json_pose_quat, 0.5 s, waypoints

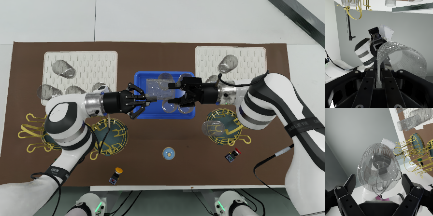R 559 -30 326, 0 100 -3, -38 -3 -92, 87. L 541 21 320, 8 -100 0, 100 8 -4, 7. Camera 449 -1 856, 12 -2 -99, -1 -100 2
{"right": {"position": [0.559, -0.030, 0.326], "rotation": [0.684, -0.703, 0.139, 0.137], "gripper": 0.087}, "left": {"position": [0.541, 0.021, 0.320], "rotation": [0.510, 0.470, 0.529, -0.489], "gripper": 0.007}}

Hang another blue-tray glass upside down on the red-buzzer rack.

{"right": {"position": [0.583, -0.028, 0.317], "rotation": [0.693, -0.694, 0.131, 0.143], "gripper": 0.088}, "left": {"position": [0.543, 0.020, 0.318], "rotation": [0.509, 0.471, 0.532, -0.486], "gripper": 0.000}}
